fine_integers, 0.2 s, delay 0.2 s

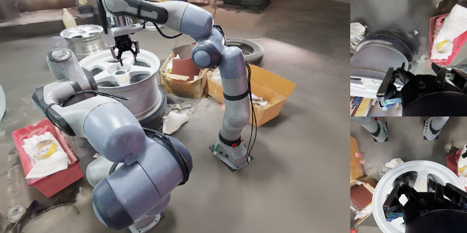R 444 73 478, -21 -1 -98, 0 100 -1, 70. L 347 354 376, 44 0 -90, 0 100 0, 88. Camera -443 348 922, 63 -39 -67, -53 -85 0
44368,7340,47811,-58,-29283,182,6964,34668,35440,37553,25,26882,10,8800

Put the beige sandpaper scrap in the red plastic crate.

44534,7233,47907,-47,-29358,261,6916,34793,35603,36260,-217,26978,-1,8800
